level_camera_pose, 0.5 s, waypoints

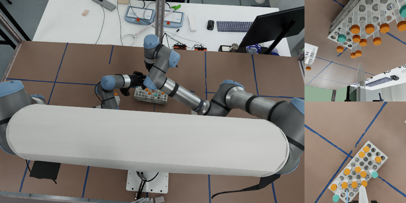R -1 1074 674, 1 100 -1, 51 -1 -86, 21. L -18 1111 663, 72 56 40, -50 2 86, 36. Camera 1394, 0 91 42, 100 0 0
R500769418501600499551499414021 L495778416572556540450502586036

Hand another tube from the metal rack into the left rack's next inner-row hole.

R500769418501600499551499414000 L497775417573556540450504586036
